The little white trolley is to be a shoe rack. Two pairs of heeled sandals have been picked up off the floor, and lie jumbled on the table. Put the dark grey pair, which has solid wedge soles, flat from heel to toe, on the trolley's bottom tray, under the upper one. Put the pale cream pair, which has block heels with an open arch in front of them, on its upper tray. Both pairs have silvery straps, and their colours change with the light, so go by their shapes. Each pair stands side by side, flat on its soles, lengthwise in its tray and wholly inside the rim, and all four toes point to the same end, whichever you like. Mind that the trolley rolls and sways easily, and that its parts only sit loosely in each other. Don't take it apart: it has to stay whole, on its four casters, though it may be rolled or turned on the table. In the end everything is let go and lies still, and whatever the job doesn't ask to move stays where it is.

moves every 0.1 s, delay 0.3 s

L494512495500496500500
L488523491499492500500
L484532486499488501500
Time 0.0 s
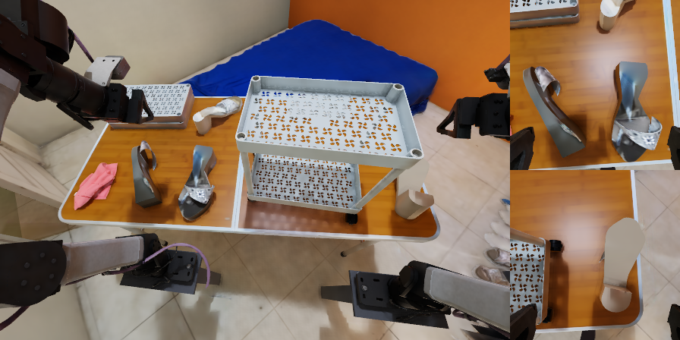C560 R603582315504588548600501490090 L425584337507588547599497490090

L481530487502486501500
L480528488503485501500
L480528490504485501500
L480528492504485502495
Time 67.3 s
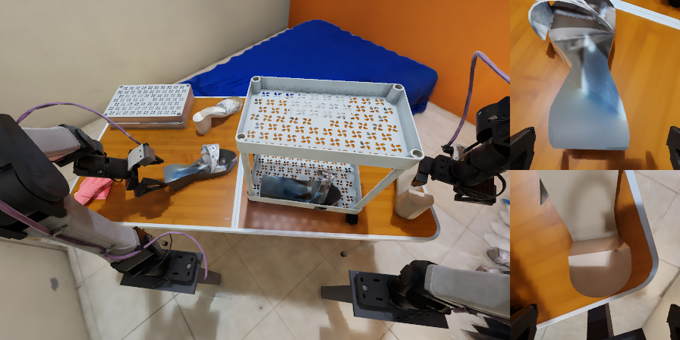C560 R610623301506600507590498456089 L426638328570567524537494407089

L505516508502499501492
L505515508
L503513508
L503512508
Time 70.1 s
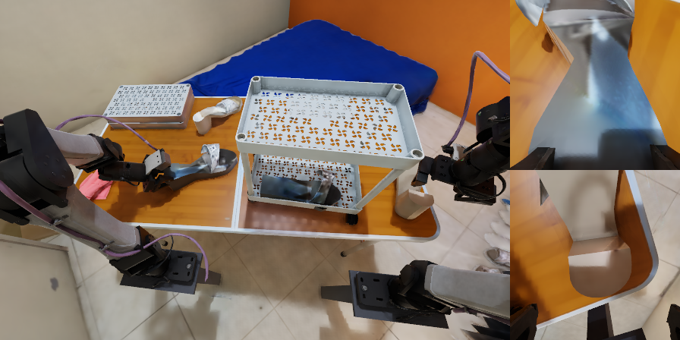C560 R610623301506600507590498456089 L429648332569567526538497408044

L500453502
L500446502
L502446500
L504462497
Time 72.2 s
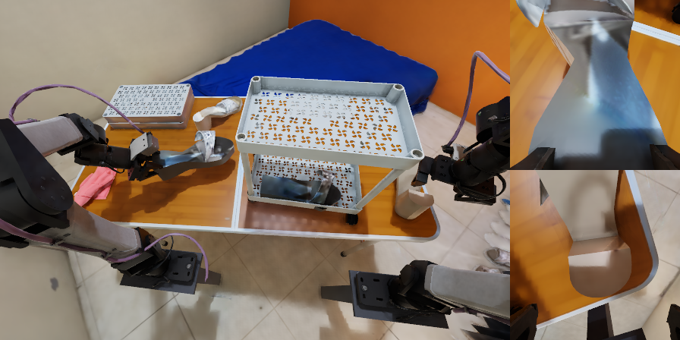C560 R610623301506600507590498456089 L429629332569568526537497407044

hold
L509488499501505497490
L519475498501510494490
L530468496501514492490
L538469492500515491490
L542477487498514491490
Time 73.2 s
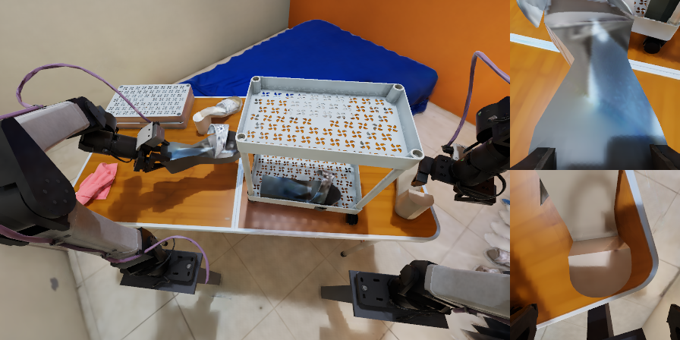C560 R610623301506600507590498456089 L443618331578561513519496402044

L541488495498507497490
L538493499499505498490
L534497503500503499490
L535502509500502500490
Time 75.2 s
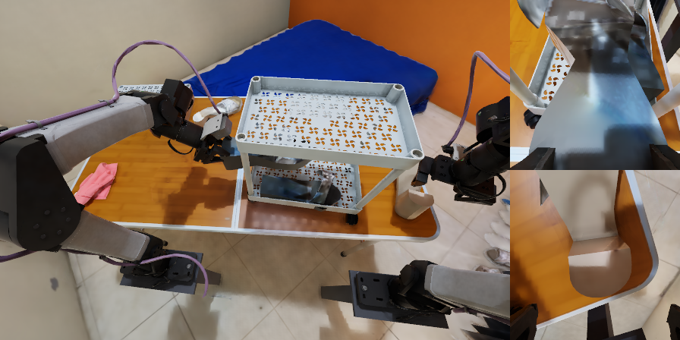C560 R610623301506600507590498456089 L483615329581558493497492400044

L499508512505499504490
L499508512505499503490
L500506511505499503490
L500504508504499502490
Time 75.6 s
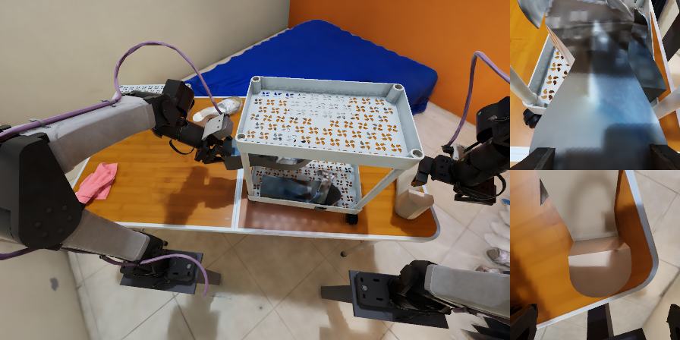C560 R610623301506600507590498456089 L483616330580559494498492400044

L500502505
L500500502
hold
hold
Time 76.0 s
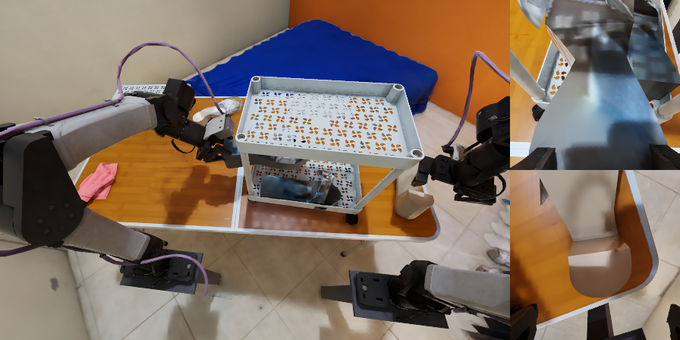C560 R610623301506600507590498456089 L483617333579561497499496400044

hold
L508506500500501501490
L516512501501501502490
L525515502501501503490
L528516503502500503490
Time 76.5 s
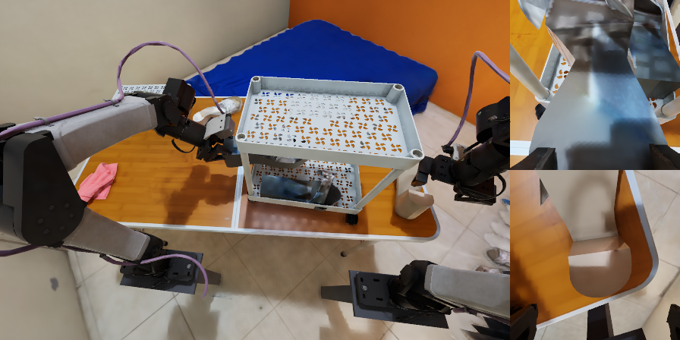C560 R610623301506600507590498456089 L484617333579562497499496400044

L529513503502499502490
L530511503502498502490
L528510502502497501490
L527511502501496501490
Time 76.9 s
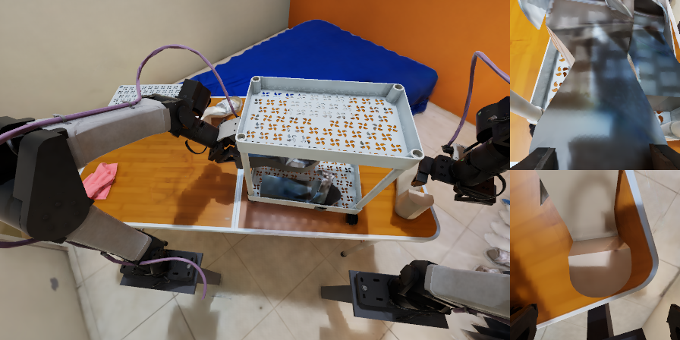C560 R610623301506600507590498456089 L493621332577563495496498400044

L521515503500496500490
L516520503500497500490
L508517504
L503517503
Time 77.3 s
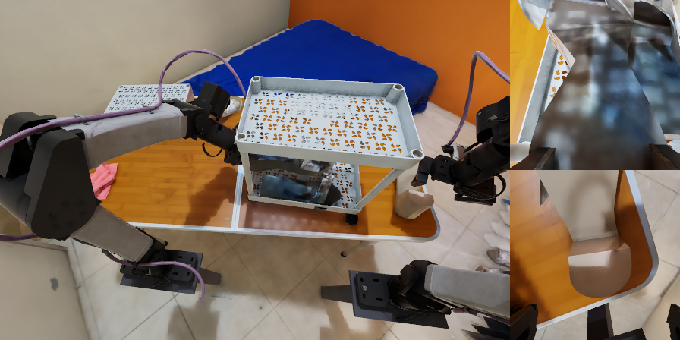C560 R610623301506600507590498456089 L503623331577564495495498400044

L500515503501498500490
L499516502
L499517501
L499515501
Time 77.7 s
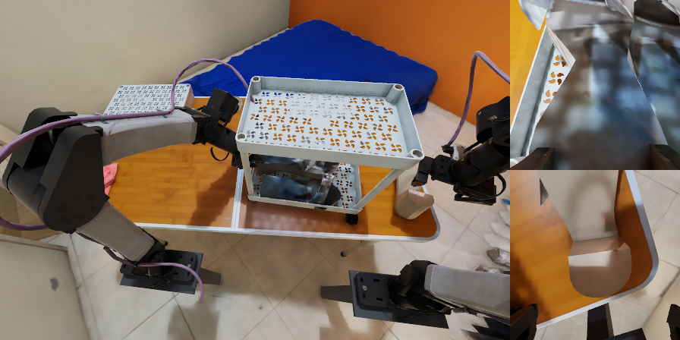C560 R610623301506600507590498456089 L505627331577564496497497400044

L499513501
L499512501
L499513500502500500490
L499511500
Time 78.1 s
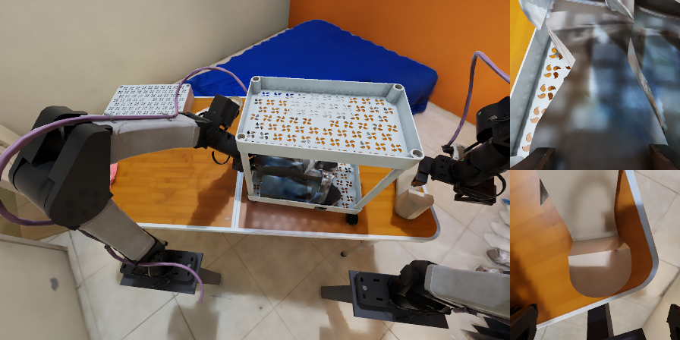C560 R610623301506600507590498456089 L505631331576564495497496400044

L499509501
L499506501
L499504500
L499504500
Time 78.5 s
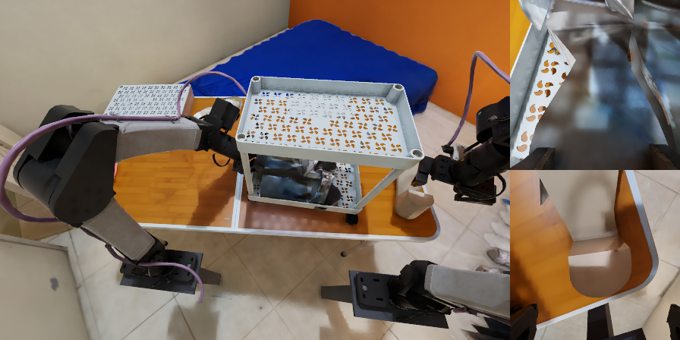C560 R610623301506600507590498456089 L505634331576564495497496400044

L498504500
L499504500
L499502500
hold
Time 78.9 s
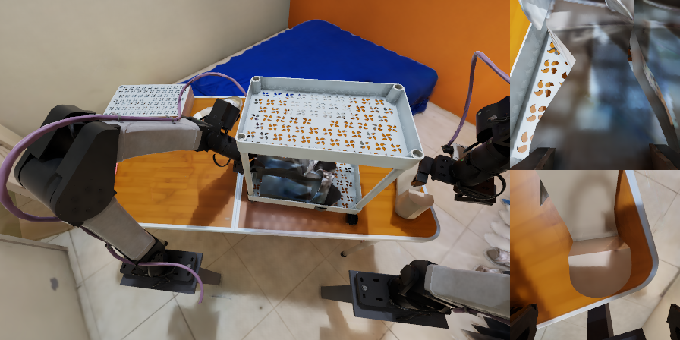C560 R610623301506600507590498456089 L505634331577564495497496400044

hold
hold
hold
hold
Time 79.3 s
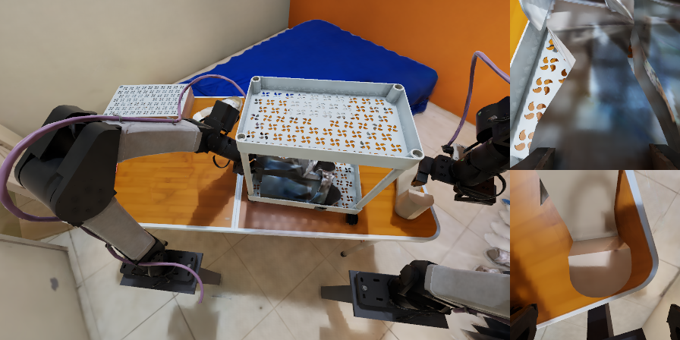C560 R610623301506600507590498456089 L504635331576564496498497400044

L499502498499500501490
L498503497
L494511495497499504490
L491518493496498507490
L491517493496498507516
L491516493496498507516
L491515494495498507515
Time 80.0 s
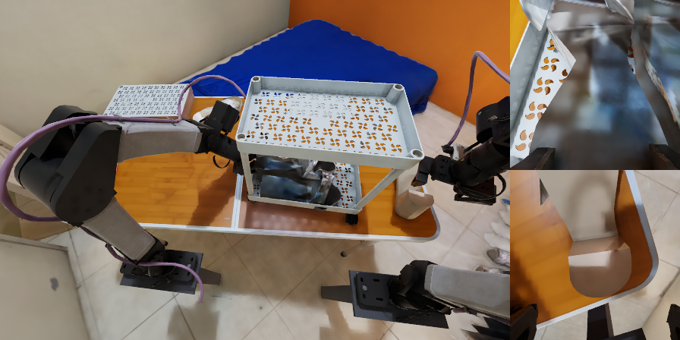C560 R610623301506600507590498456089 L504635331577564497498497400044

L492513495496499506500
L492513495496499506500
L492513495496498506500
L486505496499499507500
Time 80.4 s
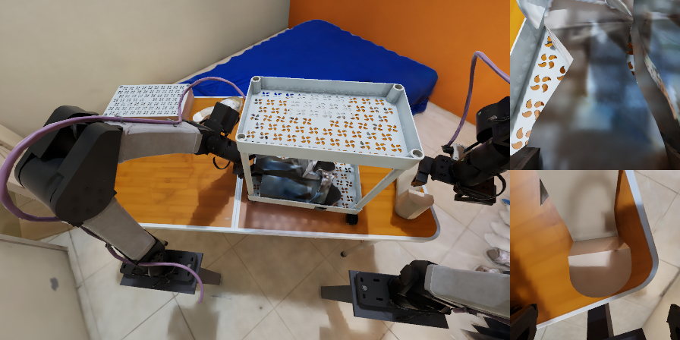C560 R610623301506600507590498456089 L504636331576565497498497400058

L480497498502500506500
L473487501504500505500
L469477502504500503500
L464474504
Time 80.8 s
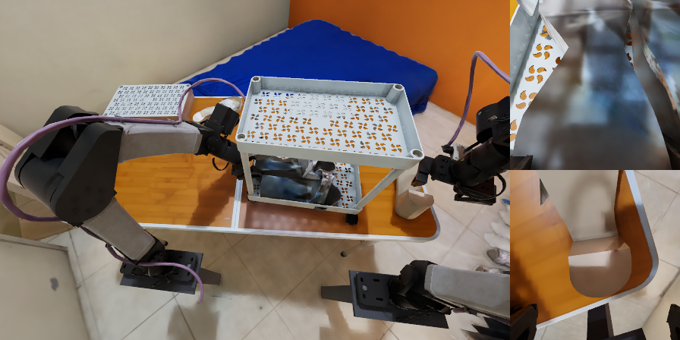C560 R610623301506600507590498456089 L502638330573568496498497400058

L464474504
L465474506501500499500
L467472507502499497500
L468473511503494494500
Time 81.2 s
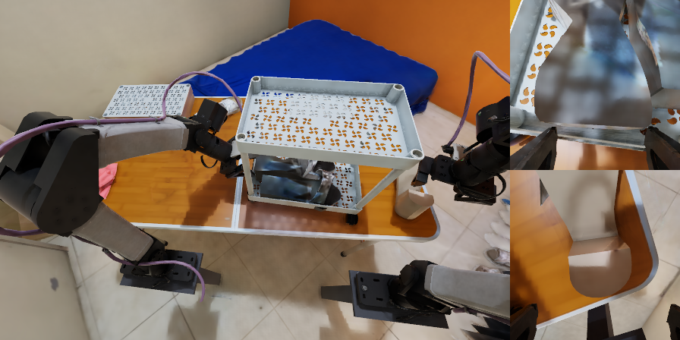C560 R610623301506600507590498456089 L491634331570572499500498400058

L469474515504489492500
L471477521504485491500
L471482523503484490500
L473486527503483490500
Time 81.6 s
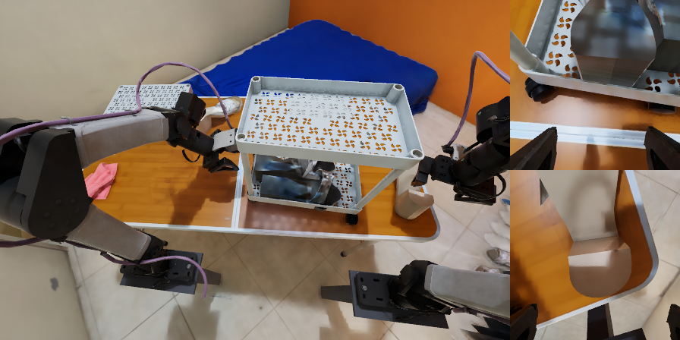C560 R610623301506600507590498456089 L480629336570571505507500400058

L473486530504483490500
L474486531505483490507
L474486533505483490507
L473487534505483491508
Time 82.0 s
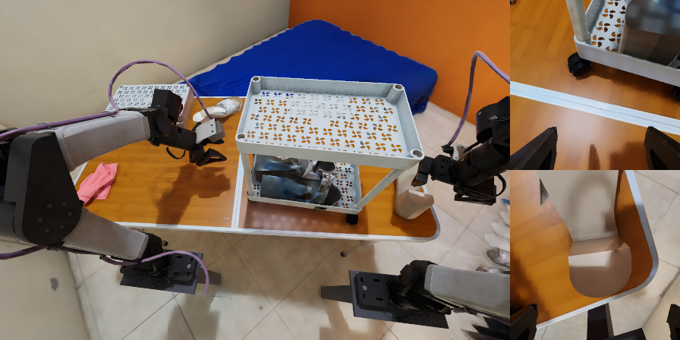C560 R610623301506600507590498456089 L469627343572567520525502403058

L473489535504483491505
L473492535504484491506
L473495535503484491500
L473495536504483491506
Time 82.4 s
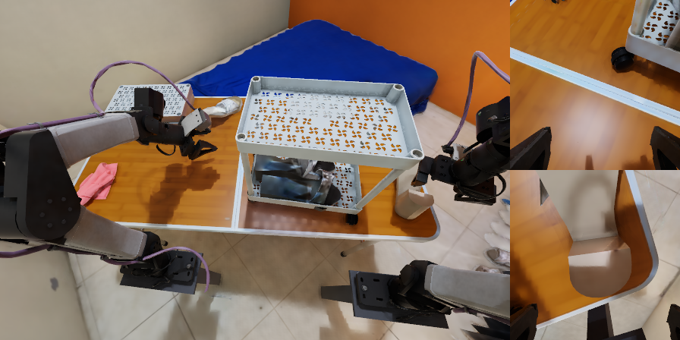C560 R610623301506600507590498456089 L460625353570561536542504409069

L472494537504483491505
L472495538505483491500
L471496538505482491500
L480494529504487493500
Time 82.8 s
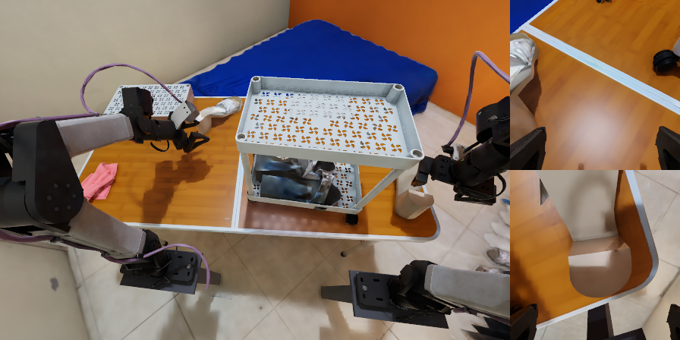C560 R610623301506600507590498456089 L451626363567557548557503418076

L481495528504487494500
L482497527504487495500
L481500528504486495500
L481500526504486496500
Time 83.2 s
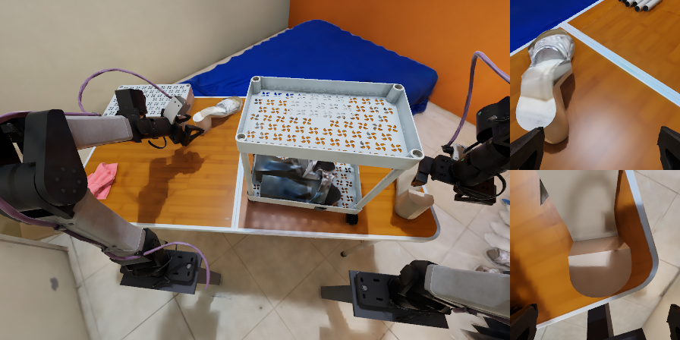C560 R610623301506600507590498456089 L445627371563551558568500426076

L484497521504489497500
L486498518504490497500
L487498516504491497500
L488500514503491497500
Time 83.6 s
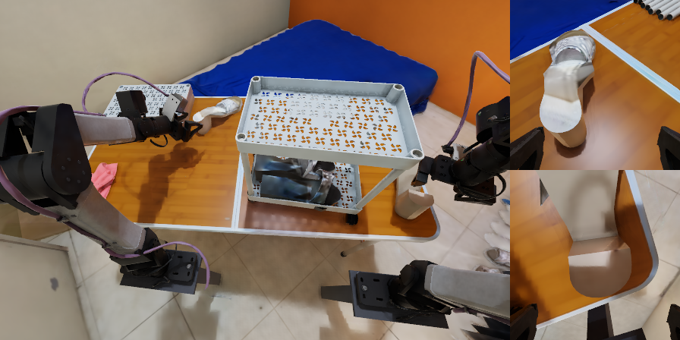C560 R610623301506600507590498456089 L442628378559549565575498434076

L489501513503491497500
L489500513503491498500
L489500514503491498500
L491499512503493498500
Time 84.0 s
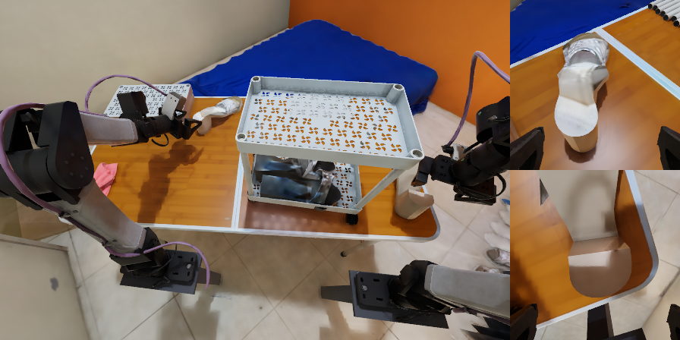C560 R610623301506600507590498456089 L440629380555547569579497439076

L493498509503495499500
L494497506502497499500
L495496505502497499500
L495496505502498499500
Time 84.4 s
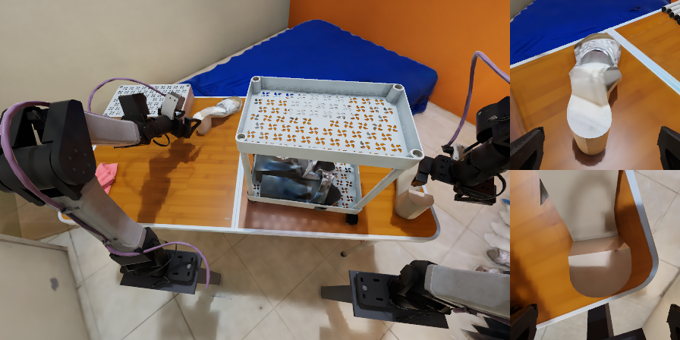C560 R610623301506600507590498456089 L438630383552545572582496443076

L496497504502498499500
L496497504
L496498503
L497499502
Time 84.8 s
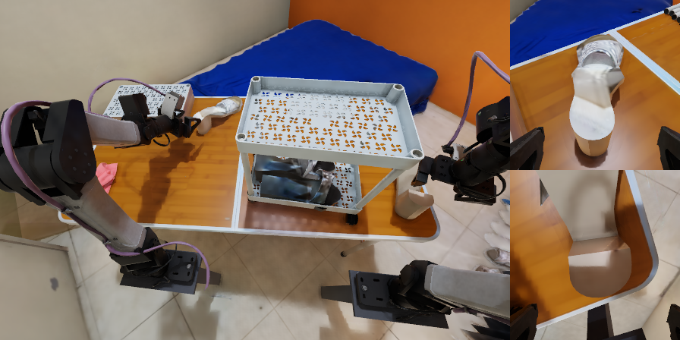C560 R610623301506600507590498456089 L438630383552545573583496444076

L498499501
hold
hold
hold
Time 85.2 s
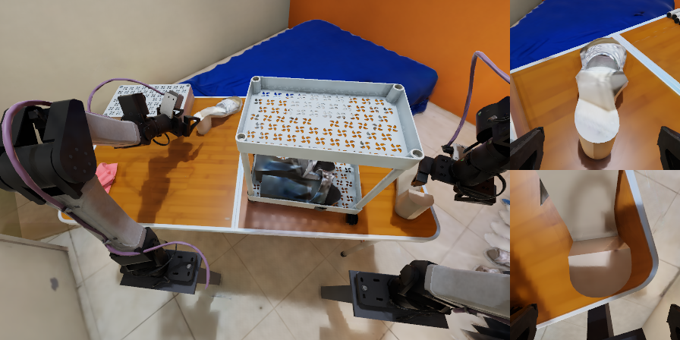C560 R610623301506600507590498456089 L437629384551544574583496445076

L504511508500500500491
L508520514501499500491
L510525518501499500495
L510517519
L511505519505500501500
L509496518506501501500
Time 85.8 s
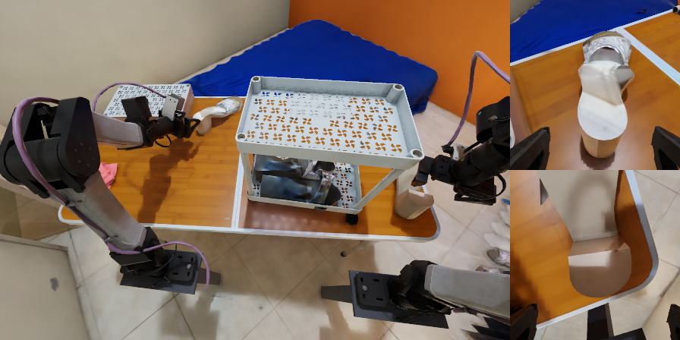C560 R610623301506600507590498456089 L437638386550546574584494447068

L508496515506501501489
L508498513504501500489
L509500511503501500493
L509501511
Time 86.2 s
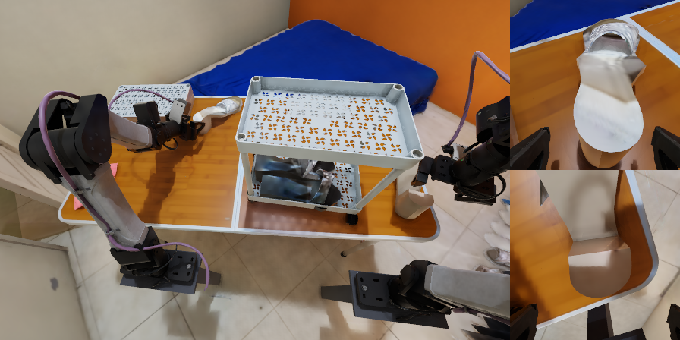C560 R610623301506600507590498456089 L439641389549545574585495447064

L509500510503501500500
L509500510503501500500
L508499509503501500500
L507496508503501501500
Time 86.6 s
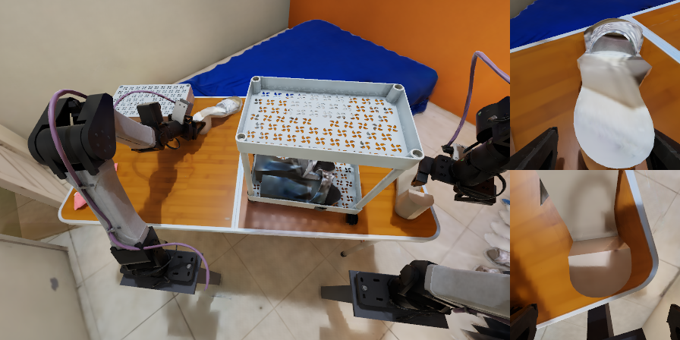C560 R610623301506600507590498456089 L440644391549545575585495447057

L507494507503501501500
L506493507503501501500
L507493506503502500500
L506494506
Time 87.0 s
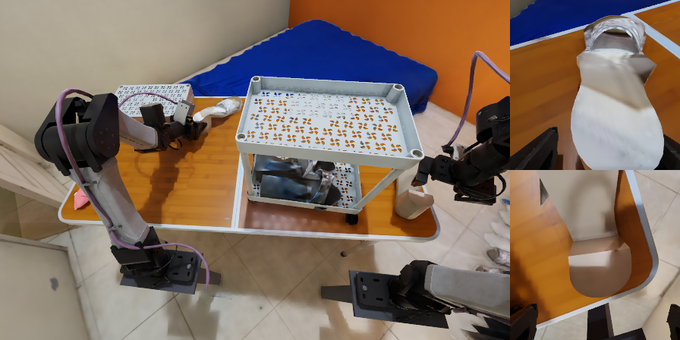C560 R610623301506600507590498456089 L440645392549544575585495448057

L505495504
L504498502
L503500500
hold
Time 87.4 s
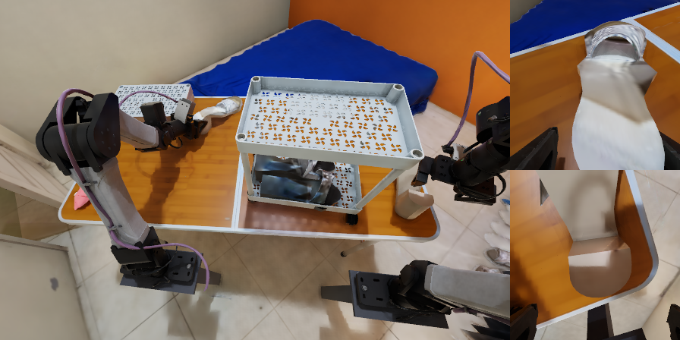C560 R610623301506600507590498456089 L441644393549543576585497447057

hold
hold
hold
L501500500500500500460
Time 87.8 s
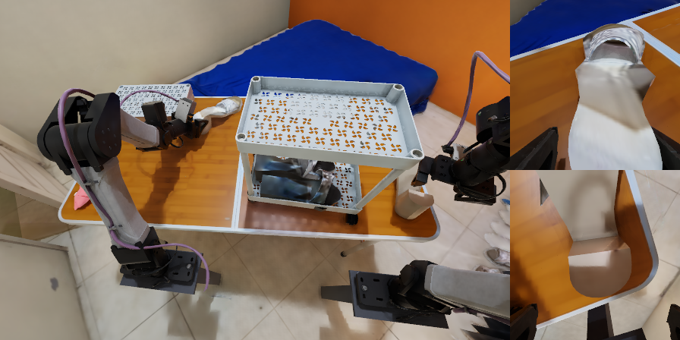C560 R610623301506600507590498456089 L442644393550543576584497446057

L500500500500500500460
L500500500500500500461
L499500500500500500473
L499500500500500500473
L499500500500500500473
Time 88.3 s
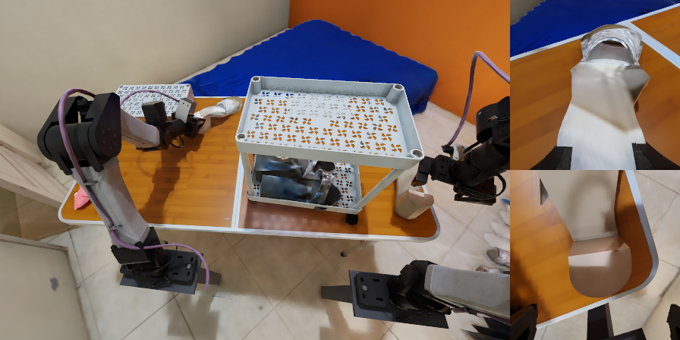C560 R610623301506600507590498456089 L442644393550542575584497446028

L499490500
L499480500
L499466500
L499453499
L499442500
L499434503504500501490
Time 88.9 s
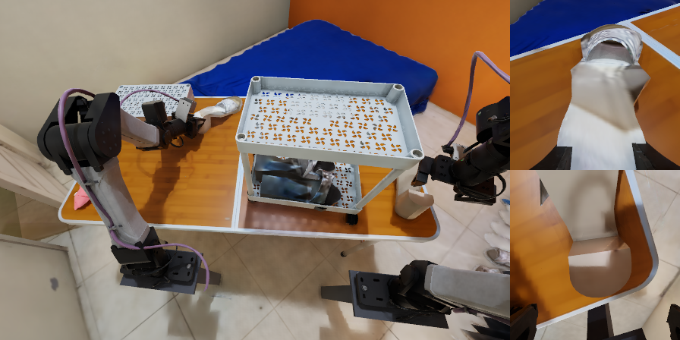C560 R610623301506600507590498456089 L442643393550544575584496446028

L499443505506500501490
L499457504507500501490
L499472502506500501490
L499478502505500501490
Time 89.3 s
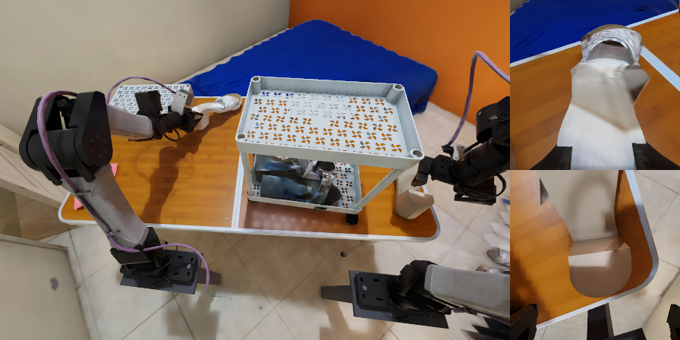C560 R610623301506600507590498456089 L442632393550546573584493446028

L499476503506500501490
L499474504507500501490
L499474505508500501490
L499476505508500501490
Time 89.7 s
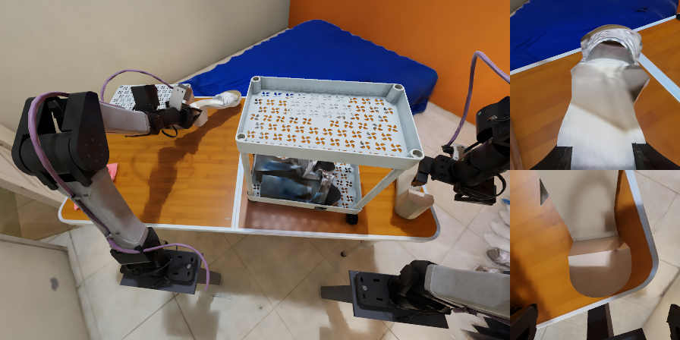C560 R610623301506600507590498456089 L442632392550548572584492446028

L499484504506500501490
L499492504503500500490
L499497503
L499499502
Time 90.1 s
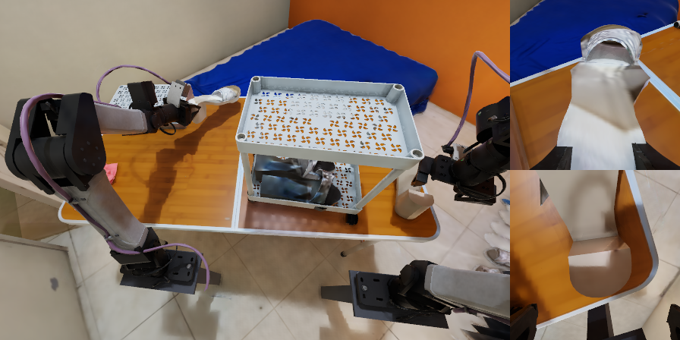C560 R610623301506600507590498456089 L442626393550544574584495446028

hold
L500502500
L500502500
L501502500
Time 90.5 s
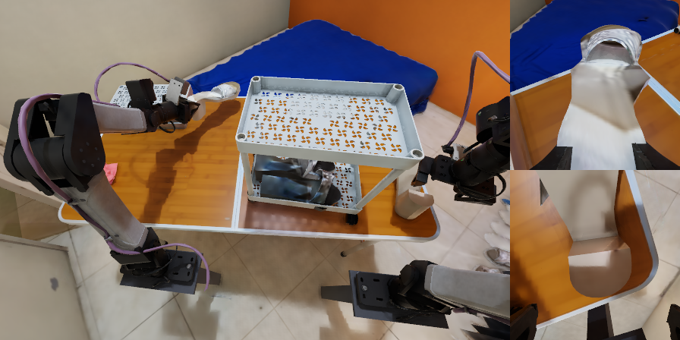C560 R610623301506600507590498456089 L442625393550543575584496446028

L501503500
L501502500
L500502500
L500503500
L500503500
L500502500
L500502500
L500502500
L501502500
L510488501503504500490
L520473502505507499490
L534456502508511499490
L546445499509514498490
L553439494510516498490
L554435490510516498490
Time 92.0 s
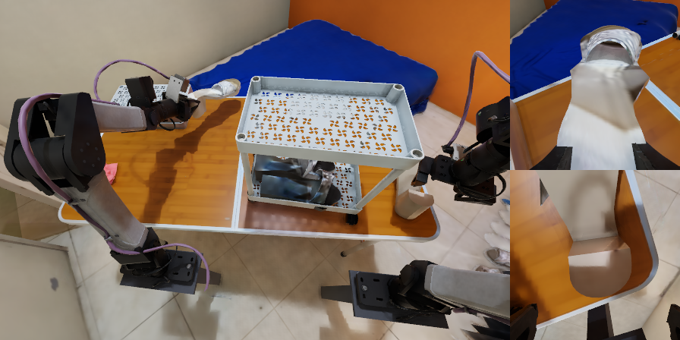C560 R610623301506600507590498456089 L445620396552540575582498444028

L552436486510515498490
L551438483509515498490
L548441478508515498490
L547441476508515498490
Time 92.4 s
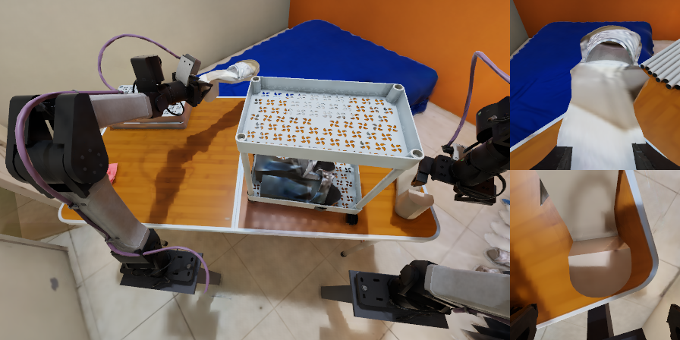C560 R610623301506600507590498456089 L462602396565530570572504431028

L545440471508514498490
L543439468509514498490
L541439464509514497490
L539439462509514497490
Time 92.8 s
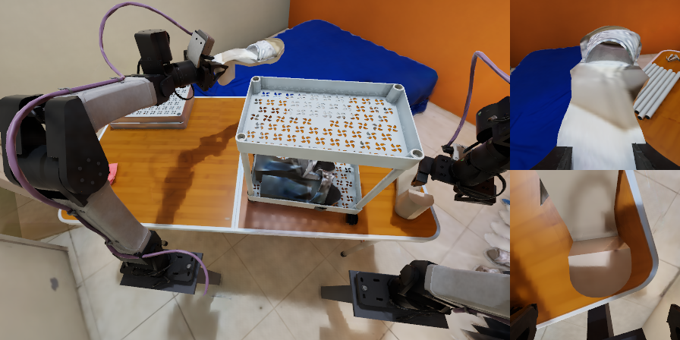C560 R610623301506600507590498456089 L478585391576522561561510421028

L537441460508514497490
L536442458507514497490
L533448457505513497490
L529454457504512498490
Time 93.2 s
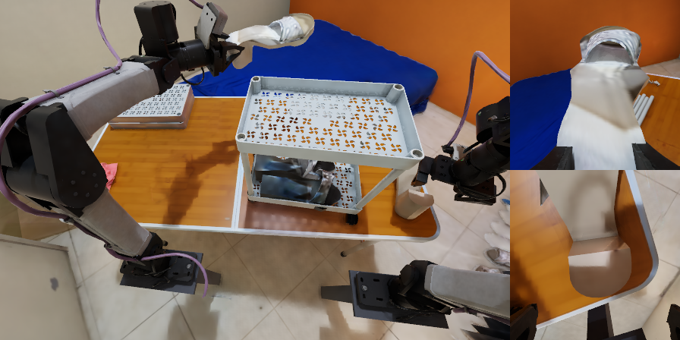C560 R610623301506600507590498456089 L492567382585513551549516414028

L525464458502511499490
L522471460500511500490
L521478460497511502490
L521482460495512503490
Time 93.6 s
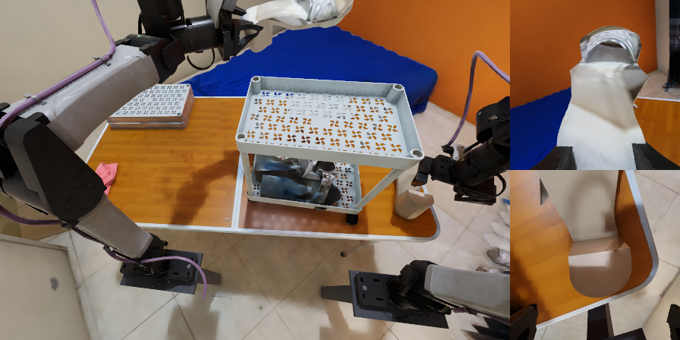C560 R610623301506600507590498456089 L503552371592507538536522409028

L522488458493515505490
L522495458490517507490
L515503471491513507490
L514515478487512509490
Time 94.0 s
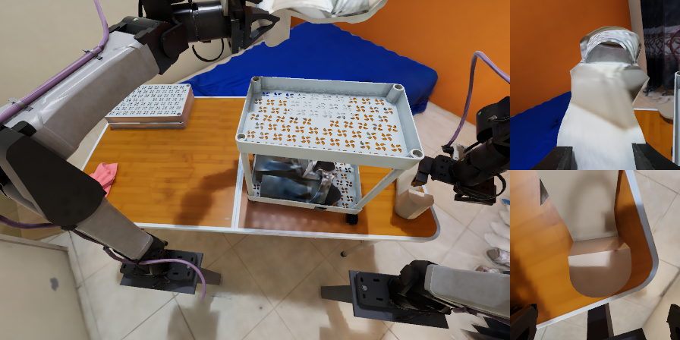C560 R610623301506600507590498456089 L511545360596508525523521405028

L514528483484512512490
L511530489485509511490
L509530485484510511490
L507528482485510510490
